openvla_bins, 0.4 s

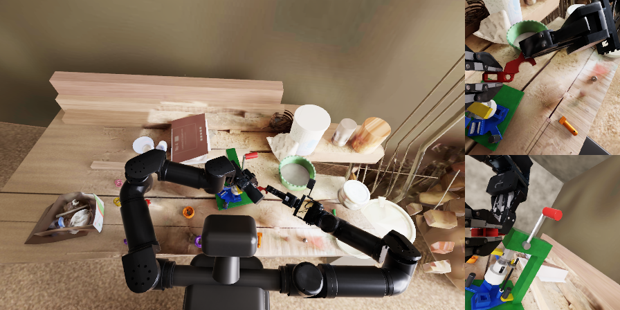R 166 152 1104, -85 -44 29, 24 15 96, 12. L 90 137 1113, 40 34 85, -73 68 7, 17. Camera 1276, 2 -56 -83

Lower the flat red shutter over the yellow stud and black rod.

128 128 128 128 128 129 0 128 128 128 128 128 128 72
